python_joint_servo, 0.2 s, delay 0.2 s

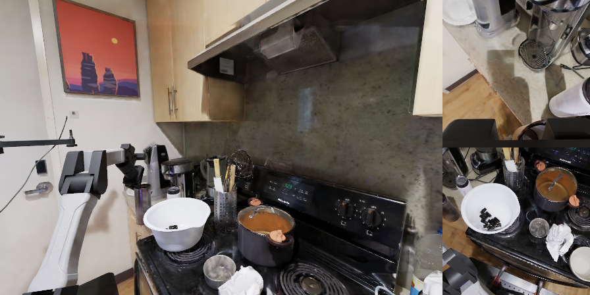R joints 53 131 126 -41 9 8, 364 449 195, 53 45 -72, 66 -75 2, 13. Camera 29 -444 530, 72 68 -14, 68 -73 -1
arm.servo_j([0.925, 2.281, 2.191, -0.721, 0.157, 0.132])
arm.gripper.move(0.013)

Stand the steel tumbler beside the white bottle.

arm.servo_j([0.864, 2.468, 2.372, -0.633, 0.073, 0.037])
arm.gripper.move(0.000)
